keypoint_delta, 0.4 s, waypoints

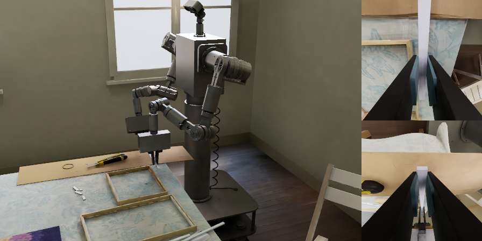R -207 810 1861, 17 87 -47, 94 -1 33, 9. L -127 810 1634, 1 100 -1, 94 -1 33, 9. Base. Camera 864, 0 34 94, 100 0 0

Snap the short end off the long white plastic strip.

R491526521523469463506470458 L498500503489500499507499505 B500500500
